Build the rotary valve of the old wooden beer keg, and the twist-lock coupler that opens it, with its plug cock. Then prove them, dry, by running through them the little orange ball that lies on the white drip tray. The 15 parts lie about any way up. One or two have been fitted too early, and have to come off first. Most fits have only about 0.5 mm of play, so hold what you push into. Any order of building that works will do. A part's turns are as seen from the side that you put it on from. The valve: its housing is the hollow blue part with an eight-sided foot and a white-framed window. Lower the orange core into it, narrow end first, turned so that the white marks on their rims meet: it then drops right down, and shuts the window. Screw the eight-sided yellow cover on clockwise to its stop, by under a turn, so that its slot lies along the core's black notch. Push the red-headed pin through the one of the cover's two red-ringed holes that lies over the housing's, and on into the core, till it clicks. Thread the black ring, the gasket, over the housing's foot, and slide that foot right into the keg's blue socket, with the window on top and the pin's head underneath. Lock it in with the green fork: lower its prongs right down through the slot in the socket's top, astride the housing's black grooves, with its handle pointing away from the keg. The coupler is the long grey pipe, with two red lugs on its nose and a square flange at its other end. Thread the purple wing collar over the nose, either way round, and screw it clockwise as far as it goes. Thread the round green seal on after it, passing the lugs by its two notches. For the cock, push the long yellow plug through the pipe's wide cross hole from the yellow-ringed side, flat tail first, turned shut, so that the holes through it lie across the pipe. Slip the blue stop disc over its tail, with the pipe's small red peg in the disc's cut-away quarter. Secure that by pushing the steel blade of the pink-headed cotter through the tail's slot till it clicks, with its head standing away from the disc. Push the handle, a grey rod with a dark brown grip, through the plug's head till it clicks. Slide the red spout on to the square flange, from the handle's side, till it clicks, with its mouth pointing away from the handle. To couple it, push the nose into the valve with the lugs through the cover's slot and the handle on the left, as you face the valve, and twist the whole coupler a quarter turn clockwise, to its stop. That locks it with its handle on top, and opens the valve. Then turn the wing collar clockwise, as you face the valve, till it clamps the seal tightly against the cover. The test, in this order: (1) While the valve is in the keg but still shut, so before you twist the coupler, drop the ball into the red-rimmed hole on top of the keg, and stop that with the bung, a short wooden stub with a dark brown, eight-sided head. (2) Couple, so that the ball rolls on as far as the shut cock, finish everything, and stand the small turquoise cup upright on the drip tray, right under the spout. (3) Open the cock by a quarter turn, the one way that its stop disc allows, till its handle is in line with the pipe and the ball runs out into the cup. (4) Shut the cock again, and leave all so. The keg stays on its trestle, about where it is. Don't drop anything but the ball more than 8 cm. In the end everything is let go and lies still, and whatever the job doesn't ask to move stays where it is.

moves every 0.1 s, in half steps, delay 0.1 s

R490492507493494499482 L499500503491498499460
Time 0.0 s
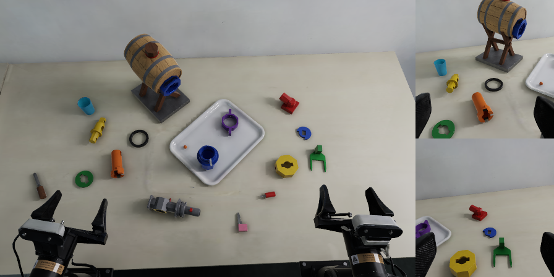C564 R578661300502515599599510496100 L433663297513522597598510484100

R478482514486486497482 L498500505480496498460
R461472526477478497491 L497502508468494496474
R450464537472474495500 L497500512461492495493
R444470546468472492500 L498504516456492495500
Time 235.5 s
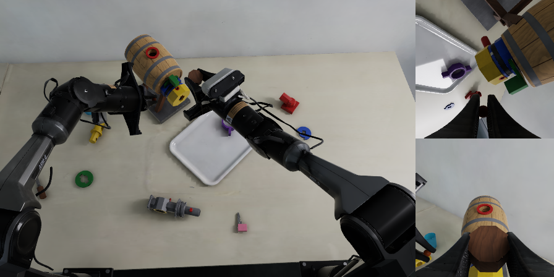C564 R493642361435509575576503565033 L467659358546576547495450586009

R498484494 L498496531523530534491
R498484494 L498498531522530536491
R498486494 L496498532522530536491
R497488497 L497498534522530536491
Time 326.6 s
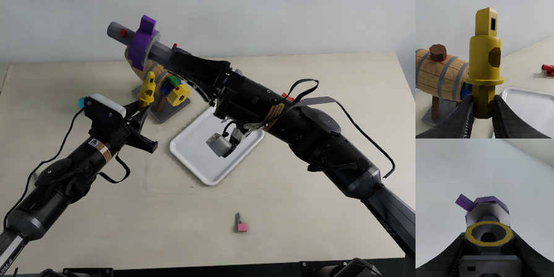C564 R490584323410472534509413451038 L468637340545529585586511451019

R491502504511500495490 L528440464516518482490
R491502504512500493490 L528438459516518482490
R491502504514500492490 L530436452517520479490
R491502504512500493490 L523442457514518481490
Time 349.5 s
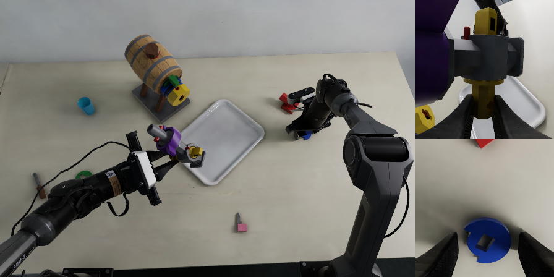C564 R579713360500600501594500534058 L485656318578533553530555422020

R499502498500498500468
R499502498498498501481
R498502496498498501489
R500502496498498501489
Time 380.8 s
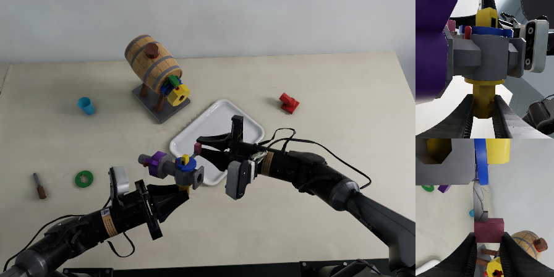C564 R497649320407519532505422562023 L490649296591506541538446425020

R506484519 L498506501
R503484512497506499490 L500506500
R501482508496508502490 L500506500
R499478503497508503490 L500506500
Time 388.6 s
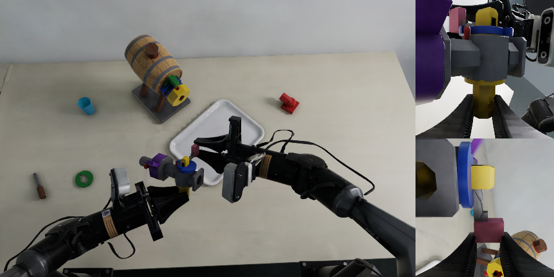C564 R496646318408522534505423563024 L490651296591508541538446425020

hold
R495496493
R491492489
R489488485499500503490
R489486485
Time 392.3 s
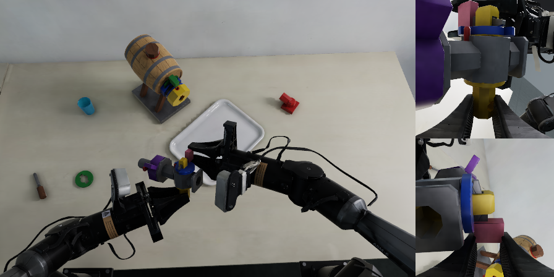C564 R493642313409522536505422562023 L491650295591507540537446424020

R500496500
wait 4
R502500504
R506504508
R507506512
R509510516
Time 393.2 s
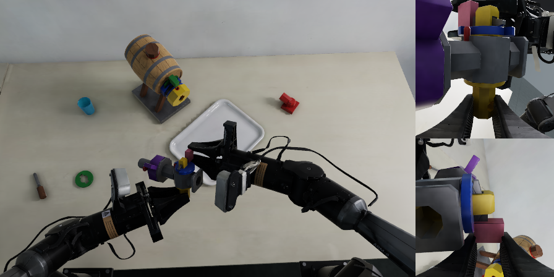C564 R493642313409522536505422562023 L491650295591506540537447424020

R510514518
R510514518 L498504501
R512514517 L498504501
R512514517 L498504501
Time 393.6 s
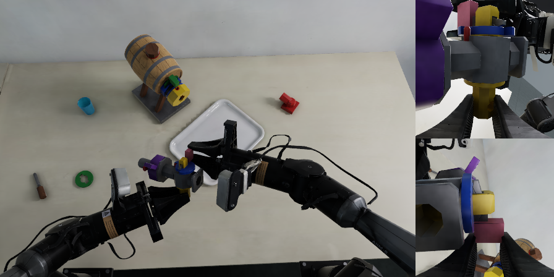C564 R493642313408521534505422562023 L491649295591506540537447424020

R512514517 L498504501
R512514517
R512514517
R508514514
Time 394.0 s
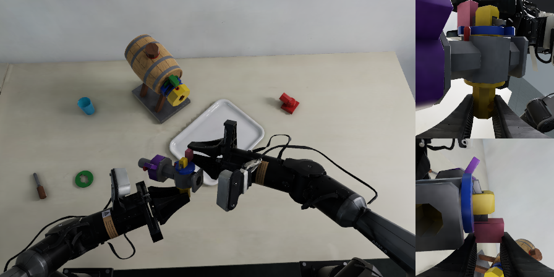C564 R493642313408520534505422562024 L491649295591506540537447424020

R507512512
R507512512
R507510512
R508510509
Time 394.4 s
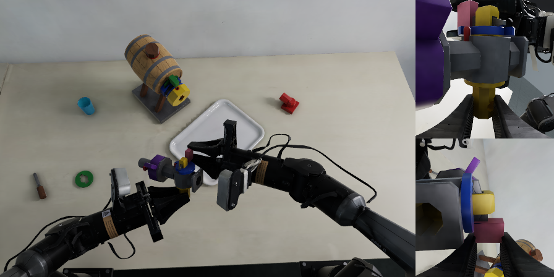C564 R493642313408521533505421562024 L491650295591507540537447424020

R508508509
R508506508
R506506508
R505506507
R505504507
R505504507
R504504505
R502502506
R502502504
R502502504
R502502504
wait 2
R501500502500502500516
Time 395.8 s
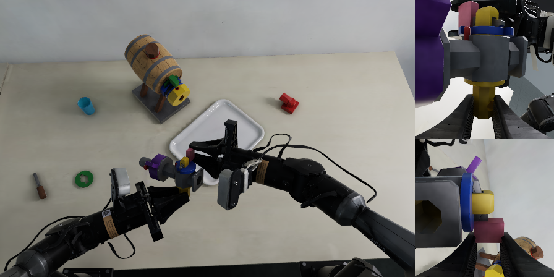C564 R494643314408521534505422562024 L491650296591507541538446425019

R501500502500500500516
R500500500500500500510 L503496497
R494502492 L512482488508508499490
R493502490 L513478486510510498490
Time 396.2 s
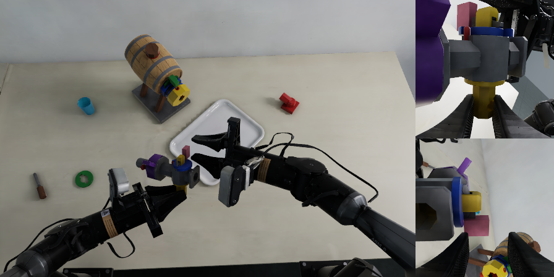C564 R495643316409521536507422562038 L489653297589511544542443430019

R493502490 L510480489510508498490
R509500490 L509480492510506498490
R526498489 L506482493507506497490
R553492492499500498528 L505486496506504498490
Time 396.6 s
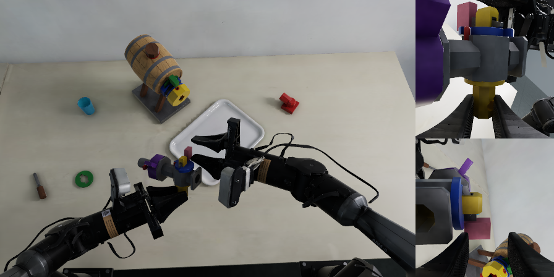C564 R495642315409521536506422562038 L490652296590510543540445427019

R574490494497504499528 L501492497
R554494494497502499515
R537500519497512499500
R528504549497520499500
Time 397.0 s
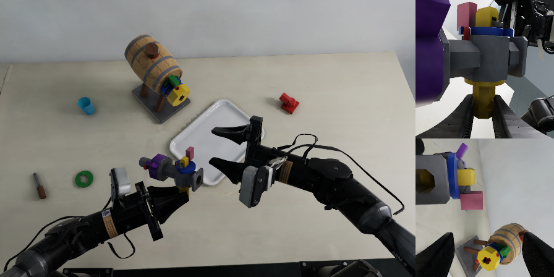C564 R505639315410521539508421561065 L490651296591508541539446425019

R530504565497528499500
R539504579498532501500 L499502509494496496490
R544506586497536499500 L498502516489494494490
R542508582497534499500 L498502520484492494490
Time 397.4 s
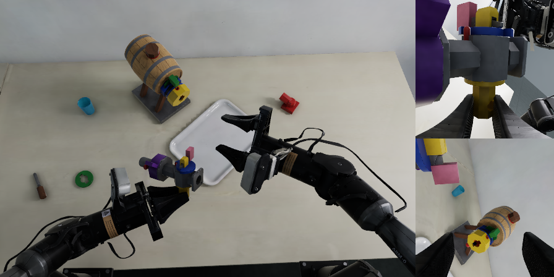C564 R510639324417521551517422560065 L490650296591508541538445426019

R547508580497534497500 L498506531476488491490
R554510579497534497500 L495510539472484490490
R551512574497532497500 L494514542472484490490
R557514571494534496500 L494516542471484489490
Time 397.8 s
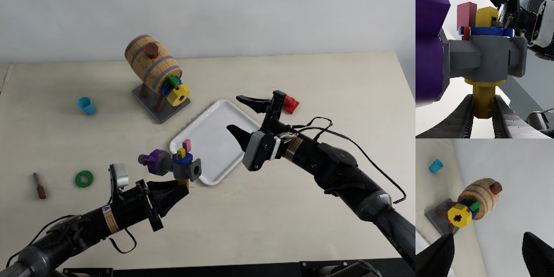C564 R517639336428522566528422556065 L490650300589506545539436433019

R561516572493534494500 L495518544469482489490
R559514566493532494500 L493516540471484489490
R564518562493532494500 L492516543471484489490
R569520559491534495500 L492520543471484489490
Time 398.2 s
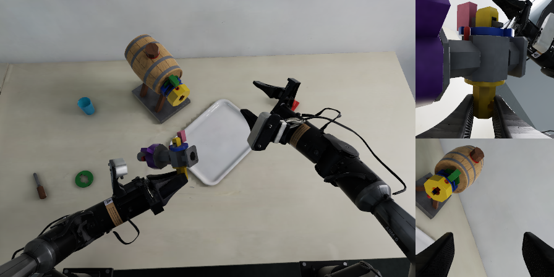C564 R525640345439524576535423553065 L489651305586507551539426445019

R565520555491532495500 L494520537472484490490
R570522550491532493500 L491520539471482489490
R574524551488532492500 L490522542471482489490
R569522544488530492500 L492524538474484490490
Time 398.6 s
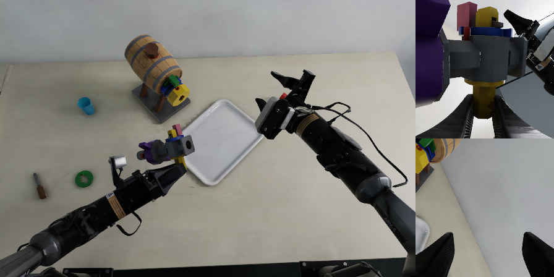C564 R537643355456529585543424549065 L488652312581508557537416460019

R574524540486530493500 L492526538474484490490
R579528536485532491500 L491528539471482489490
R572526530486528493500 L491526534474484490490
R576530526482528493500 L489528535473484488490
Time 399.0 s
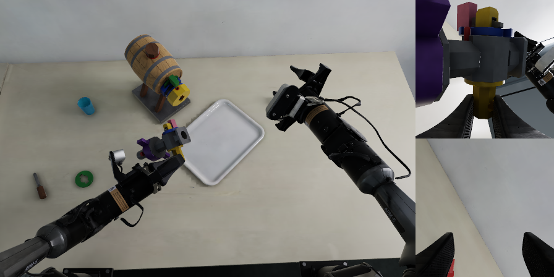C564 R549645360473537589548425546065 L486655317577510563533409475019

R579532522478530494500 L490530537470484487490
R571528519480526493500 L490526533473484488490
R573532512473522492500 L493520520482490495490
R577536508468522492500 L494516511491494499490
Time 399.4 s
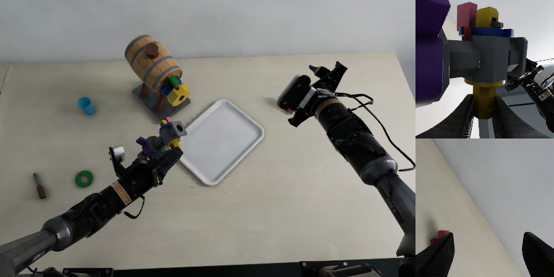C564 R561649363489546588553428545065 L485657322572512568527404489019

R559530505473516494500 L498516505494498501490
R552534504468510496500 L500514504
R551538506462506497500 L500512504
R538550518456498504500 L499510503
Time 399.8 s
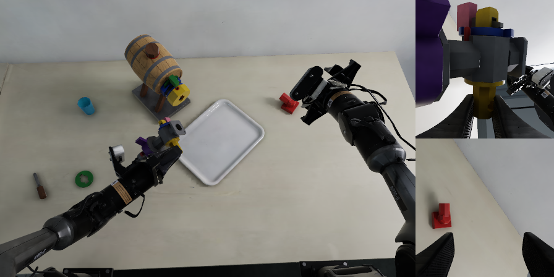C564 R571653364498560580556434551065 L484658323572513568526404491019

R524562526454490509500 L499510503
R509574535459486516500 L501508502
R500580541462486518500 L500504500
R499568533472490516500
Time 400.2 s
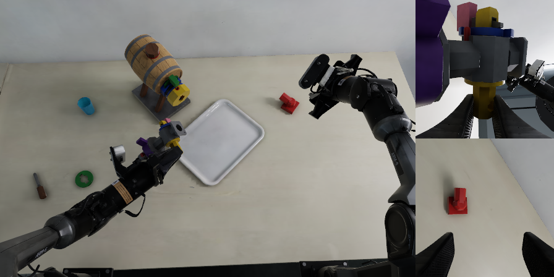C564 R575661369491577564557451566065 L484659323572515568527404493019

R498570531474492516500
R501574532475494517500
R502578534476494519500
R504584529476496521500
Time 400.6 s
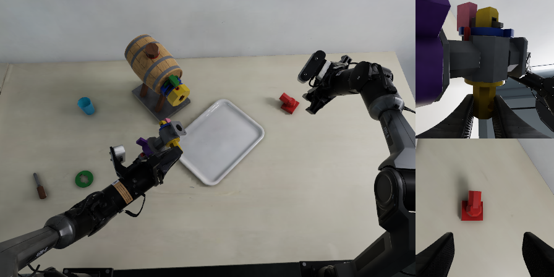C564 R574672374481584551559468574065 L484659323572515568527404493019

R503588527476496521500
R503584523478498520500
R502562514483498516500
R504552509486498513500
